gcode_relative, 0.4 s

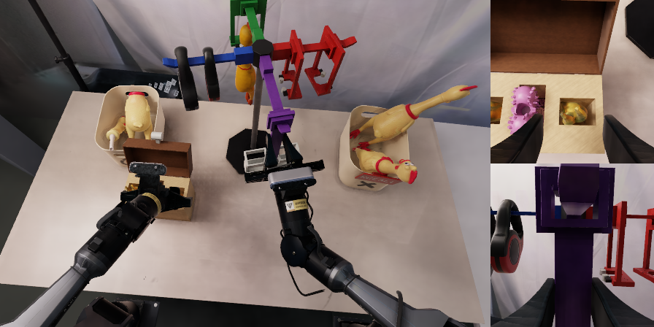R 372 -41 382, 94 27 20, 27 -96 2, 26. L 302 221 199, 58 -1 -81, 0 -100 0, 49. Camera 53 10 902, 44 2 -90, 9 -100 2

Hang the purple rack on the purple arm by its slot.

T1 G91 G1 X0.2 Y1.5 Z1.1 A-0.1 B-0.2 C0.2 S0.0
T2 G91 G1 X8.7 Y-2.0 Z-25.2 A0.0 B0.0 C0.0 S50.1
